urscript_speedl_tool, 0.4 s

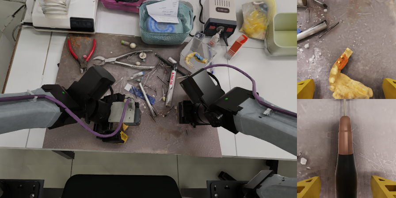R 194 662 216, 0 96 29, 100 -1 5, 52. L -7 661 181, 65 76 -4, -7 1 -100, 73. Camera 681, 8 93 36, 100 -9 0

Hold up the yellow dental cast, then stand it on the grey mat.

speedl(in_tool([0.000, -0.001, -0.015, 0.00, 0.00, 0.00]), a=5) # right
rq_move(109) # right
speedl(in_tool([0.002, -0.002, -0.016, 0.02, 0.00, 0.02]), a=5) # left
rq_move(48) # left
